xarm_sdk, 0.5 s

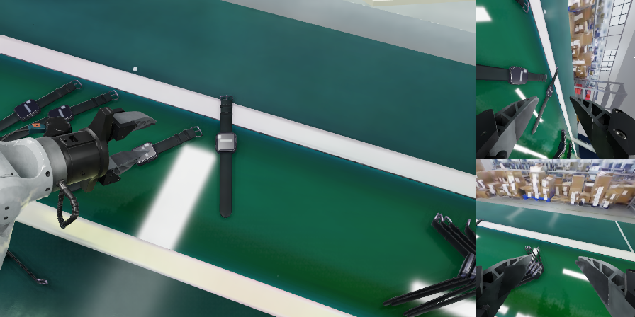R 466 -296 153, 80 22 -56, 26 -96 -1, 79. L 486 317 95, 78 -41 -47, 42 -21 88, 53. Camera 96 15 784, 50 19 -85, 36 -93 0
right.set_servo_cartesian([466.0, -295.7, 153.3, -179.3, -55.7, 14.7])
right.set_gripper_position(850)
left.set_servo_cartesian([485.8, 317.2, 94.8, 118.2, 0.5, 62.5])
left.set_gripper_position(577)

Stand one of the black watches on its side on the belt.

left.set_servo_cartesian([509.5, 293.5, 87.0, 128.6, 8.4, 68.7])
left.set_gripper_position(570)
